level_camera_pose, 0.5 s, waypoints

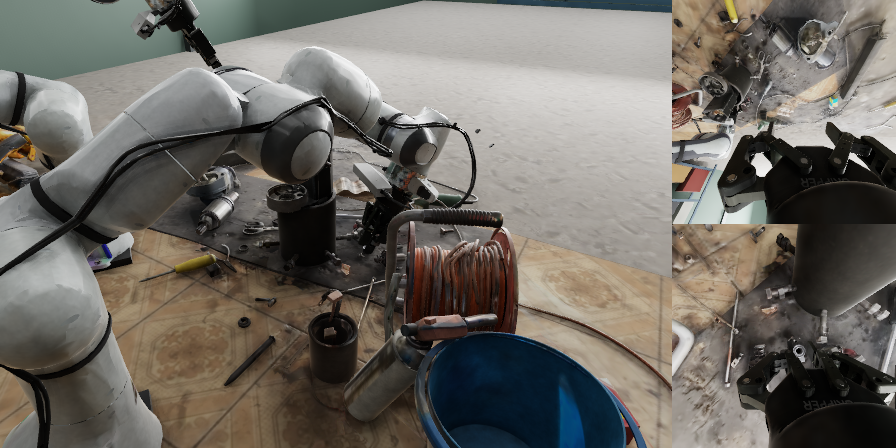R 72 617 891, -44 88 -17, -34 1 94, 30. L -287 250 1101, 42 89 18, -43 3 90, 88. Camera 639, 0 53 85, 100 0 0
R518654473456588483466501594030 L428562525542589518457503590088

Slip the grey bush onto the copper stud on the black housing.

R519655473458589484466500594031
